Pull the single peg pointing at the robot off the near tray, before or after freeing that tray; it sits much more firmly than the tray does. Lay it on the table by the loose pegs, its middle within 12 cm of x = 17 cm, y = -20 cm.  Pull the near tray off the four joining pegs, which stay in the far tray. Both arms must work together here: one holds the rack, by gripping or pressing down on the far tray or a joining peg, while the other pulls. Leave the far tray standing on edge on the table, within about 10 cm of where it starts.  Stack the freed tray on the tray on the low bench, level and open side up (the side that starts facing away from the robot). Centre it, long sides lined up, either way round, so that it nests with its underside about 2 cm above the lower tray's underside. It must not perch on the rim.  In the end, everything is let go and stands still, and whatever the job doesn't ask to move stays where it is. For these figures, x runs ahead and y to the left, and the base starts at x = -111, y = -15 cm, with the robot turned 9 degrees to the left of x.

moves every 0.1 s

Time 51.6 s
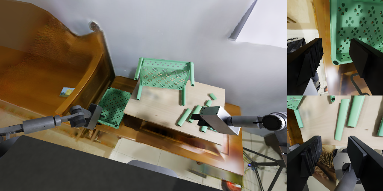C557 R569660318456581538573557462042e625621226 L428716343509597523532475592044e374612282 E514557

done
